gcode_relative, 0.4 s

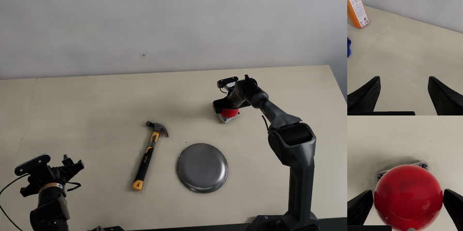R 487 -202 49, 23 4 -97, 20 -98 0, 99. L 213 398 245, 73 34 -59, 42 -91 0, 67. Camera -36 60 956, 48 -3 -88, -6 -100 0

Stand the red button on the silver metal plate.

T1 G91 G1 X1.1 Y0.4 Z-6.1 A0.0 B0.0 C0.0 S99.6
T2 G91 G1 X0.0 Y0.0 Z0.0 A0.0 B0.0 C0.0 S67.5
